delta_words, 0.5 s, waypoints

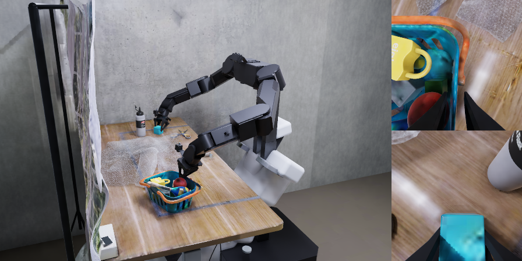R -249 791 2197, -31 82 -48, -84 0 54, 45. L -57 721 1392, -38 89 26, 72 11 69, 23. Camera 824, 0 34 94, 100 0 0

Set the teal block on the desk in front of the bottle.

R right 0 tipaway 0 open 24 L left 1 tipaway 0 close 23
